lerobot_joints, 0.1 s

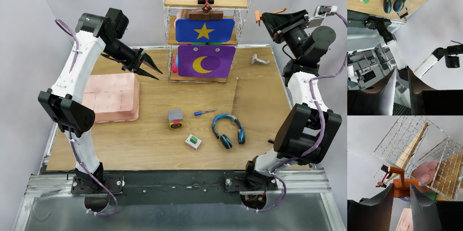R joints -21 87 67 39 -42 74, 452 -329 414, 90 37 24, 38 -37 -84, 25. L joints -21 111 129 -94 44 -71, 291 47 328, -9 -71 -70, 74 -52 43, 18. Camera -167 -19 861, 49 2 -87, -1 -100 -2
{"right_j1.pos": -20.8, "right_j2.pos": 87.0, "right_j3.pos": 67.3, "right_j4.pos": 39.2, "right_j5.pos": -41.8, "right_j6.pos": 73.5, "right_grip.pos": 31, "left_j1.pos": -21.1, "left_j2.pos": 111.5, "left_j3.pos": 128.6, "left_j4.pos": -94.2, "left_j5.pos": 43.8, "left_j6.pos": -71.1, "left_grip.pos": 22}

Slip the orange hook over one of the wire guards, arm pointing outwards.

{"right_j1.pos": -20.6, "right_j2.pos": 91.1, "right_j3.pos": 76.0, "right_j4.pos": 22.4, "right_j5.pos": -37.2, "right_j6.pos": 82.7, "right_grip.pos": 1, "left_j1.pos": -21.1, "left_j2.pos": 111.5, "left_j3.pos": 128.6, "left_j4.pos": -94.2, "left_j5.pos": 43.8, "left_j6.pos": -71.1, "left_grip.pos": 22}
